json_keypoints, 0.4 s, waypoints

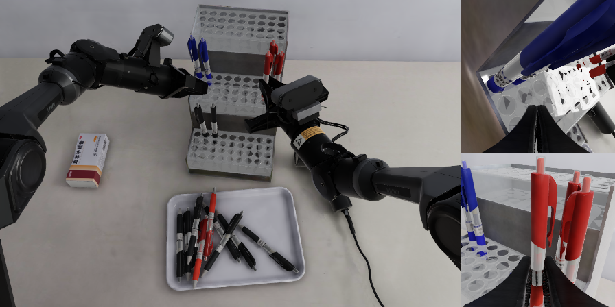R 493 -35 188, 87 49 -8, 49 -87 1, 10. L 504 96 165, 30 -78 -55, -53 -62 58, 0. Camera 12 5 718, 52 4 -85, 4 -100 -2
{"right": {"points": [389.2, -93.9, 196.9, 485.9, -21.9, 187.5, 500.5, -47.6, 187.7]}, "left": {"points": [468.1, 189.3, 230.8, 499.2, 89.7, 170.6, 509.7, 102.1, 158.9]}}

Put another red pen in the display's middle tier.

{"right": {"points": [387.1, -95.4, 187.6, 485.8, -27.2, 176.8, 495.7, -44.5, 176.9]}, "left": {"points": [468.7, 189.7, 223.5, 498.5, 91.3, 160.9, 508.8, 103.9, 149.2]}}
